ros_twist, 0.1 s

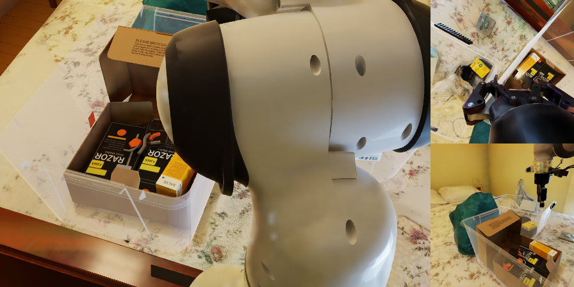R 466 229 333, -5 -10 -99, -63 77 -5, 77. Camera -208 9 936, 62 23 -75, 36 -93 0

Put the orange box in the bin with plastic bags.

twist: {linear: {x: -0.060, y: 0.060, z: 0.000}, angular: {x: -0.06, y: -0.04, z: -0.29}}
gripper: {position: 0.073}
